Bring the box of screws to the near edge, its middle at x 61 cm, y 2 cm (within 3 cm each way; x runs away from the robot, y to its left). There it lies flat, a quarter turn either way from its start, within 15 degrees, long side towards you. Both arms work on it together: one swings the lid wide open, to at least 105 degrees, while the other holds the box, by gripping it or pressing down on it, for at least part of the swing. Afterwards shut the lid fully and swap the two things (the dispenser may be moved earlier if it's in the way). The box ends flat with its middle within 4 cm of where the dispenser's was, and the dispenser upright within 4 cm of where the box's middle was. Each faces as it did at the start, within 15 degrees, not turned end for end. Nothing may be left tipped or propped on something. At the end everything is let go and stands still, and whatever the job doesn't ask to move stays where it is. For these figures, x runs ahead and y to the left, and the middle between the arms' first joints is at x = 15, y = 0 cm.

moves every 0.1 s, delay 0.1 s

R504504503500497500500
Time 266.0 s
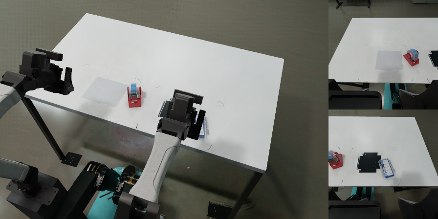C553 R517711394522571567593505464073 L399703435528563573594498466073

R509509506500494500500
R516517511500488500488
R522527515499483501488
R525537518498479501485
R523542519498475501493
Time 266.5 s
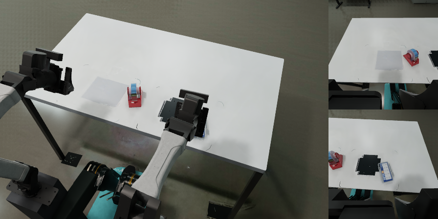C553 R524714398515569570596505474056 L399703435528563573594498466073

R514535515498478501494
R514534516499477501495
R515533517500475501489
R515527515501479501500
R519526516501479501493
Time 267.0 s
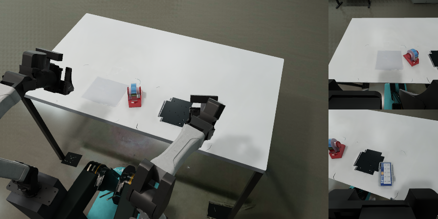C553 R532727402496571570600507498040 L399703435528563573594498466073

R519524518502477500489
R516519516502480500500
R516527512500480501493
R515531510499478503488
R513527509499481503500
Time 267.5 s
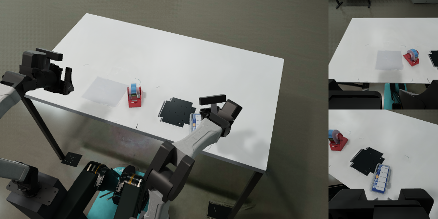C553 R541733409482569570598505521015 L399703435528563573594498466073

R514532508499480503494
R511533505498480504490
R509529505498481504500
R505532501498485504500
R497531496497488505500
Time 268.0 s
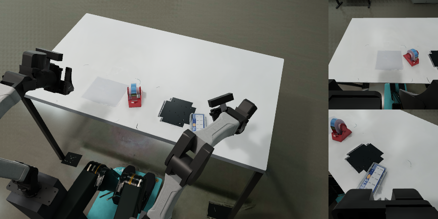C553 R549742414468569566591503541008 L399703435528563573594498466073

R495529496497491505500
R496526497497493505500
R496524497498495504500
R495521496498497504500
R494521495498498504500
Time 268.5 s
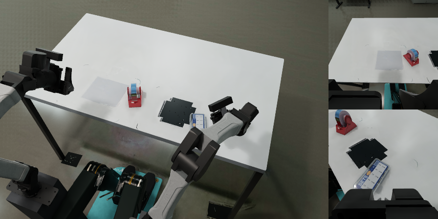C553 R549748414463569562588504548008 L399703435528563573594498466073

R494523495498499505500
R493526494497499505500
R492527494497500505500
R493525494497500505500
R493523494497500505500
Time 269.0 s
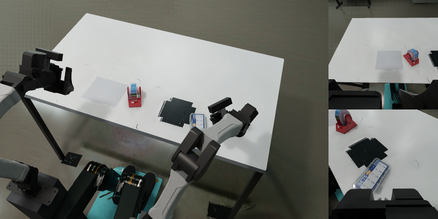C553 R549750414463568563587503548008 L399703435528563573594498466073

R494519495497500505500
R493519495497500505500
R493519494496500505500
R493519493496500505500
R493517494496500505500
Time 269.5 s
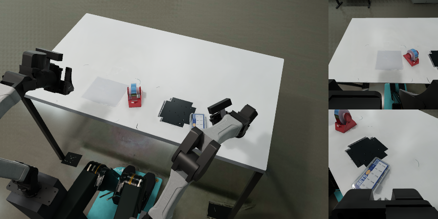C553 R548751414462568562587504549008 L399703435528563573594498466073

R494512495497500504500
R497505497
hold
R500498499
R500498499
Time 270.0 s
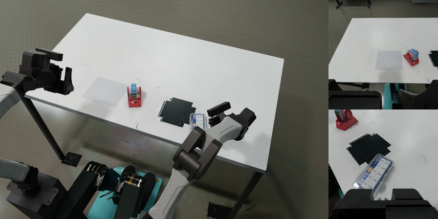C553 R547755413460569561587508549008 L399703435528563573594498466073

R500498499
hold
R501498500
R501498500
R501498501
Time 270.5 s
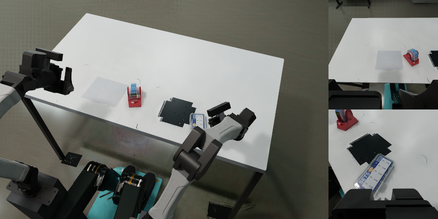C553 R547755413459569560587509548008 L399703435528563573594498466073

R501498501
R501498501
R498502500
R495506498
R491509498
R487509499
R486500506503499497500
R500500500500500500500
hold
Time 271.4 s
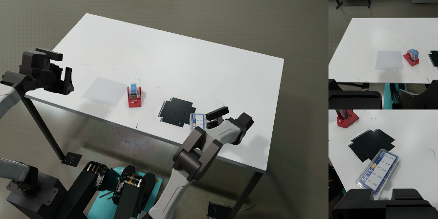C553 R544759410458569560587512547008 L399703435528563573594498466073

hold
R499500503
R499500504
R500500503
R501501501
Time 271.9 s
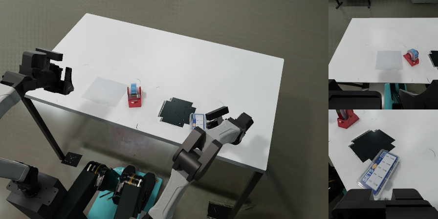C553 R544759410458569559587513547008 L399703435528563573594498466073

R500502501
hold
hold
hold
hold
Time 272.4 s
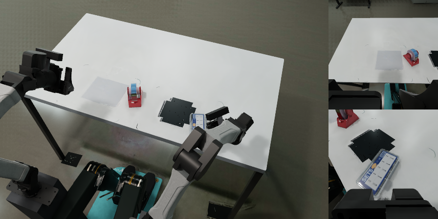C553 R544759410458569559587513547008 L399703435528563573594498466073

hold
R500495502
R501491504500502500500
R497492506500501500500
R492495506500499500500
R485497508499498500500
R481497510499496500500
R479497510499496500500
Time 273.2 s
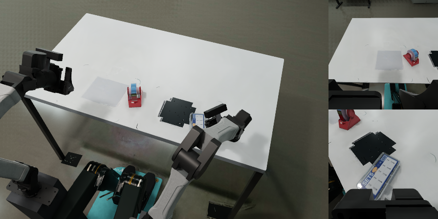C553 R541758413456569558586512550008 L399703435528563573594498466073

R479497510499496500500
R479497509499496501500
R479497509499496501500
R479497509499496500500
R478498508499496501500
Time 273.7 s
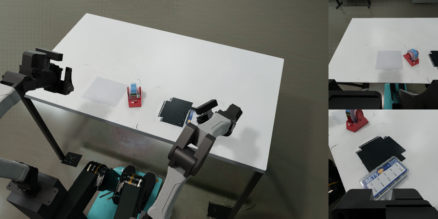C553 R533758417452569554581512557008 L399703435528563573594498466073

R477498508499495501500 L508503499499501500500
R478498508499496501500 L517505499499503499500
R478498507499496500500 L528509498498505498500
R477499507500495500500 L534512499498505498500
R479499506500496500500 L539516499497504498500
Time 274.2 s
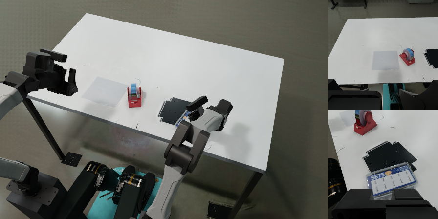C553 R524757420448569550577512563008 L406704434533563571592497460073

R480499505499496500500 L541518499496504497500
R484499504 L536517500496503497500
R483499503499497501500 L536517500497503497500
R483500502499497501500 L538516500497503497500
R483500502499497501500 L542516499497504497500
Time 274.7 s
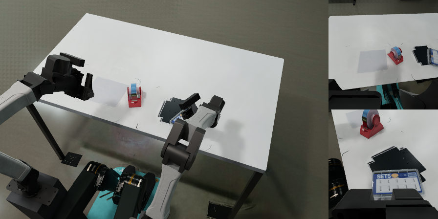C553 R518757423445569548573512567008 L422710433541564565587493452073

R484500502 L544517499497504497500
R486500501499498501500 L544515501498504497500
R488500500 L545511502499504496500
R493496498 L546508503499504495500
R496491496 L546508502499504495500
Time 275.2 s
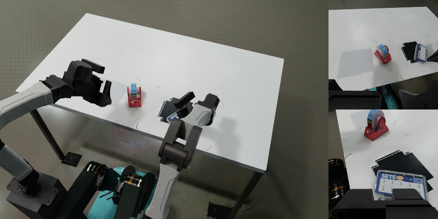C553 R514757424443569546571512570008 L439718431548567557582489444073

R497487495 L547509501498504495500
R499478492 L547511500498505495500
R502470491 L548512499497505495500
R506462491 L547512499497506495500
R510457485503502499507 L548512498497506495500
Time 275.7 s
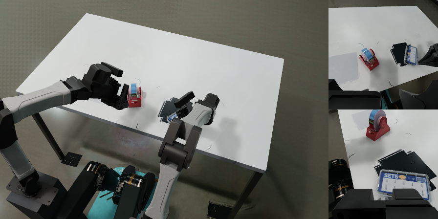C553 R513755422442569543570516570008 L456723431554567551577485439073

R514454478505505499507 L549512497497507495500
R518455472505507500506 L550513496496507495500
R520464465506511501525 L550514495496507495500
R518476460506513502524 L549515494496507495500
R516484459505514503513 L547515494496507495500
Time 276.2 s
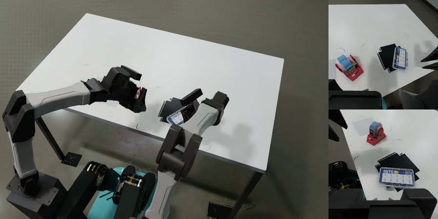C553 R520742412447567552576511563042 L474728430561566544571480432073

R517485466507514502518 L543514494496507496500
R517483475508513501520 L538512495496506496500
R514483479508512500511 L532510495496505497500
R511484483508510500500 L526510495496504497500
R507487489506507500500 L519508495497503498500
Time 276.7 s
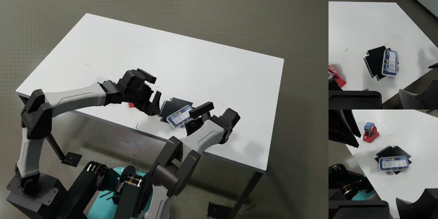C553 R526739401455564563586510551060 L488731430567564538565475428073

R506489491505506500513 L516509495497503499500
R505491491505505501513 L515510496497503499500
R504491489504505501507 L515510496497503499500
R504491489504505501500 L514512495497503500500
R503490490504505500500 L514511495497502500500
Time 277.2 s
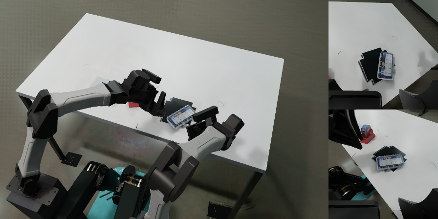C553 R529738398458562567588509546074 L492732430569563536563474427073

R502490490504505500500 L514511494497502500500
R502491490504505500500 L512511494497502500500
R502491493504504500500 L508511494497502500500
R501493495503503500500 L506510495497501501500
R500493496503502501500 L505509496497501501500
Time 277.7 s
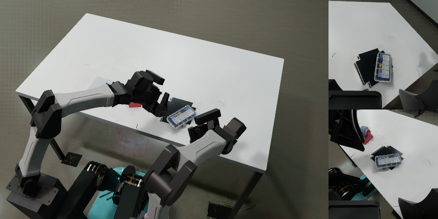C553 R530737396461561569590508544074 L495733429570563535561473426073

R499494496502502501500 L504509497497501501500
R499494496 L503510496497501501500
R499494496 L502512495497501501500
R499495497 L502511496497501501500
R499496498 L501508496
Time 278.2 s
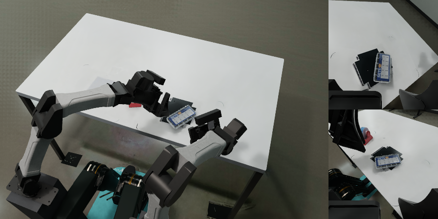C553 R530736395461560570590508542074 L496734429570563533561472426073

L501504497
hold
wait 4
L502505504
L506510508
L512519514500501501500
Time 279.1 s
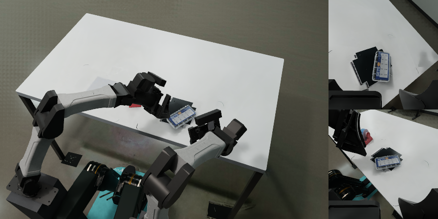C553 R530735395462559571590508542074 L496736428570564532560471426073

L516523518
L512518516501502500500
L508516511
L507510511502502498500
L508508513503501497500
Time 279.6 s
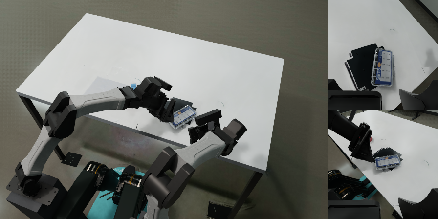C553 R530735395462559571590508542074 L501747430569567529560470426073

L508506514504501497500
L506505513504501498500
L505503512504501498500
L504502512504500497500
L504503511504500497500
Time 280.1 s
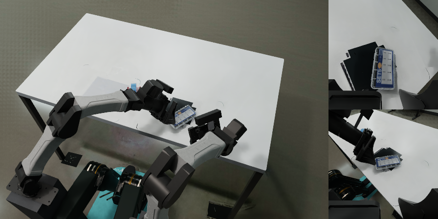C553 R530735395462559571590508542074 L503751431569566529559470425073

L503505511503500498500
L501509509
L499510508
L499507508
L499503508
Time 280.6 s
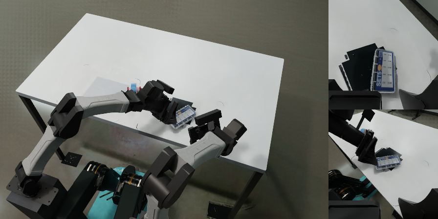C553 R530735395462559571590508542074 L504752432570565529559470425073

L499501508
L499500508
L499500508
L499500507
L499501505
L500501502
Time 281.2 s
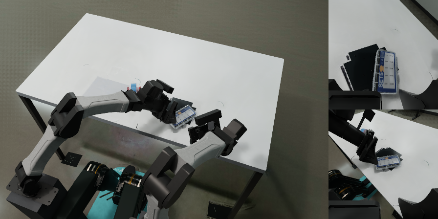C553 R530735395462559571590508542074 L503752434570564530559471425073

hold
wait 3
L501502499
L501505500
L501506500
L501507500
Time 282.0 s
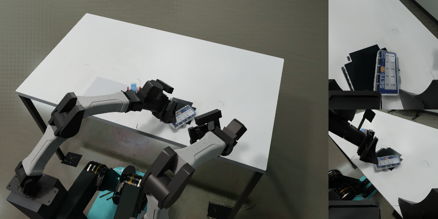C553 R530735395462559571590508542074 L504753434570564530559471424073

L502504498
L503501496
L503500495
L503499496
L504499495
L504499494
L504499494
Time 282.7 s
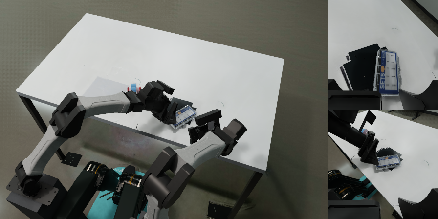C553 R530735395462559571590508542074 L504754434570564530559471424073

L504499495
L504500496
L503500497502498501500
L503500497503498502500
L503501497504498502500
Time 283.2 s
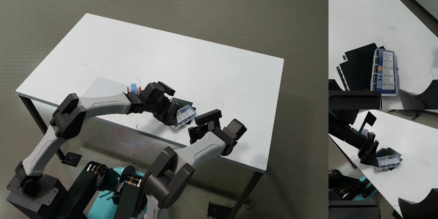C553 R530735395462559571590508542074 L505755432570565530558472424073

L502502498505498503500
L501503499506499504500
L501505500507499505500
L501506500507499506500
L501506500508499507500
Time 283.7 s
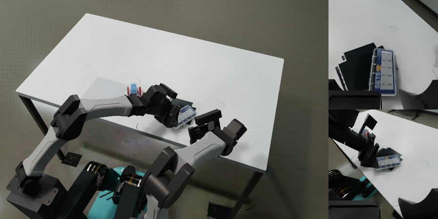C553 R530735395462559571590508542074 L506756431568565533559479422073

L501504500509499507500
L500504500509499508500
L499505499509498508500
L500503500508498508500
L500501501508499508500
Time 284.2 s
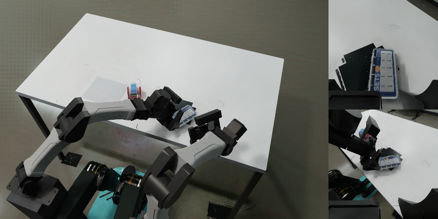C553 R530735395462559571590508542074 L507757431564566541560491421073

L500501501505499506500
L498500500503499505500
L496500500502499504500
L496500499501499503500
L496500499501498503500
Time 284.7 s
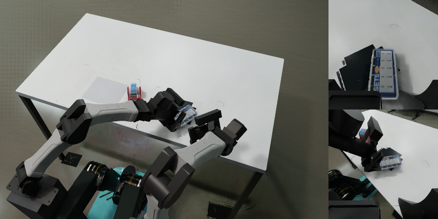C553 R530735395462559571590508542074 L508757431562566543560496420073

L496500499501498503500
L497500499
L499499499
hold
hold
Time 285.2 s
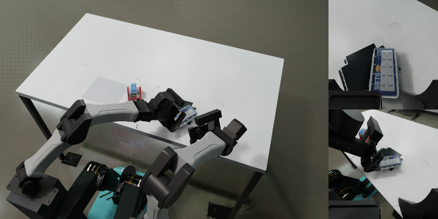C553 R530735395462559571590508542074 L508757431560567544561498421073

hold
hold
hold
hold
L500501500500500499493
L500500500500500499493
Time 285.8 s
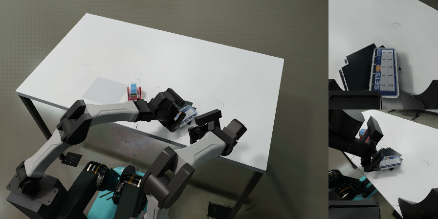C553 R530735395462559571590508542074 L508757431559567544561498421069

L500500500500500499487
L500500500500500499493
L500500499500500499493
L500493499500502499493
L500485499500504499490
